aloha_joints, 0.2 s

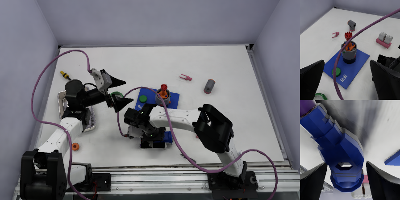R joints 63 121 89 -65 7 -25, 183 -19 33, 5 -15 -99, 100 -2 5, 73. L joints -5 69 35 34 62 1, 303 131 242, 39 -92 1, -92 -39 0, 85. Camera -155 47 969, 50 -1 -87, -1 -100 1
[-0.090, 1.197, 0.605, 0.593, 1.088, 0.016, 0.99, 1.099, 2.112, 1.561, -1.128, 0.126, -0.432, 0.85]

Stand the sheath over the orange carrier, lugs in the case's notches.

[-0.090, 1.197, 0.605, 0.593, 1.088, 0.016, 1.00, 1.093, 2.111, 1.562, -1.128, 0.122, -0.430, 0.85]
